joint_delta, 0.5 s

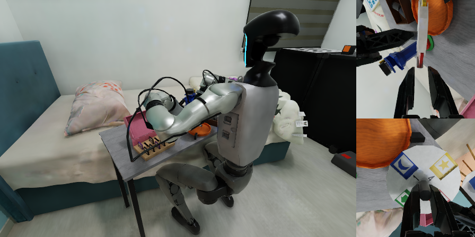R joints -77 -34 53 6 -22 -72 67, 221 44 211, -5 53 -85, -68 61 42, 15. L joints -16 62 -1 -11 41 -66 -22, 236 109 239, 29 -76 -58, 16 64 -75, 20. Camera -272 501 563, 70 -51 -49, -59 -81 0

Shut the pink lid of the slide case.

R504489508493508525513485 L495553541554486444527515
